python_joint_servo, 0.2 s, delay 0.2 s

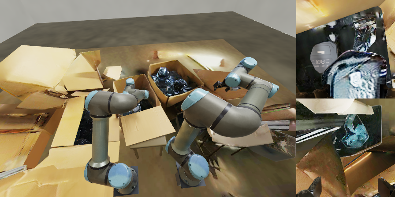R joints 37 -83 92 -109 -79 -41, 498 -571 626, 25 0 -97, 17 98 5, 88. L joints 74 -49 87 -128 -90 -14, 695 161 325, 0 0 -100, 1 100 0, 68. Camera -123 53 1306, 66 -4 -75, -9 -100 -3
right.servo_j([0.649, -1.446, 1.606, -1.899, -1.374, -0.716])
right.gripper.move(0.088)
left.servo_j([1.297, -0.863, 1.526, -2.243, -1.579, -0.252])
left.gripper.move(0.068)

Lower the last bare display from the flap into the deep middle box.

left.servo_j([1.326, -0.497, 1.249, -2.332, -1.579, -0.232])
left.gripper.move(0.029)
